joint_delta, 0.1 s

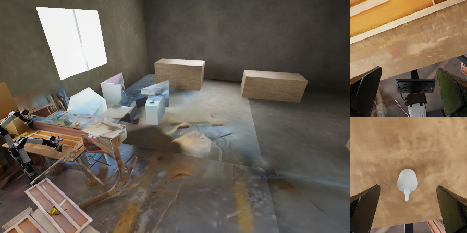R joints 10 90 50 -14 0 0, 352 -166 47, 57 10 -82, 17 -98 0, 87. L joints 11 86 110 -88 6 10, 274 272 300, 45 -2 -89, 0 -100 2, 87. Camera -186 -2428 1556, 71 50 -50, 58 -82 0

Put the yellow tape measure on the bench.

R485395495399492489501
